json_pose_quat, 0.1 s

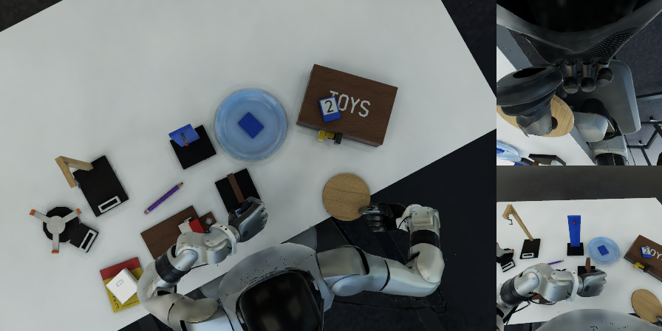R 51 -267 2, 49 87 -2, 2 1 100, 36, tips -7 -66 138, -8 -116 135, 5 -76 88, 19 -80 86, 30 -85 75. L 170 -11 102, 51 1 -86, -22 -97 -13, 52, tips -6 65 137, -7 132 135, 7 79 84, 22 81 85, 36 82 77. Camera 183 -22 1339, 6 -3 -100, -40 -92 0
{"right": {"position": [0.051, -0.267, 0.002], "rotation": [0.174, 0.185, 0.688, 0.680], "gripper": 0.036, "thumb": [-0.007, -0.066, 0.138], "index": [-0.008, -0.116, 0.135], "middle": [0.005, -0.076, 0.088], "ring": [0.019, -0.080, 0.086], "little": [0.030, -0.085, 0.075]}, "left": {"position": [0.170, -0.011, 0.102], "rotation": [0.037, -0.957, 0.124, -0.260], "gripper": 0.052, "thumb": [-0.006, 0.065, 0.137], "index": [-0.007, 0.132, 0.135], "middle": [0.007, 0.079, 0.084], "ring": [0.022, 0.081, 0.085], "little": [0.036, 0.082, 0.077]}}

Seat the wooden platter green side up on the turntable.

{"right": {"position": [0.056, -0.260, 0.002], "rotation": [0.181, 0.185, 0.685, 0.681], "gripper": 0.023, "thumb": [-0.006, -0.070, 0.136], "index": [-0.006, -0.110, 0.134]}, "left": {"rotation": [0.038, -0.957, 0.124, -0.260], "gripper": 0.056, "thumb": [-0.006, 0.066, 0.137], "index": [-0.007, 0.131, 0.135]}}
